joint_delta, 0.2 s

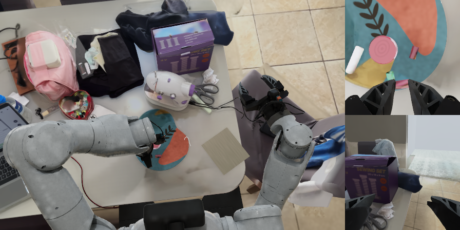R joints -93 -80 123 -127 1 49 48, 463 -305 216, 93 27 -26, 27 -96 -3, 79. L joints 140 74 -122 -120 -109 37 -1, 302 85 53, 1 -1 -100, -97 -24 -1, 17. Camera 38 -6 1214, 32 -2 -95, -10 -99 -2

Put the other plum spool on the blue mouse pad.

L523513497499485491527493
